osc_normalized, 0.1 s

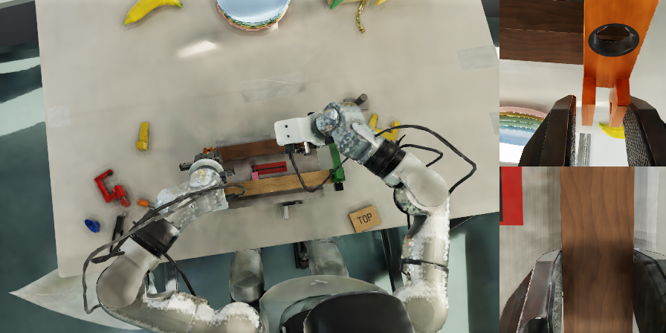R 338 -15 83, -2 42 -91, 100 5 1, 30. L 319 173 126, 57 -1 -82, -7 100 -6, 20. Camera 176 101 833, 16 -2 -99, -10 -99 0

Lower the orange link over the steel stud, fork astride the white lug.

[0.000, 0.000, 0.000, 0.000, 0.000, 0.000, 1.00, 0.003, 0.001, 0.005, 0.004, -0.013, -0.002, 1.00]
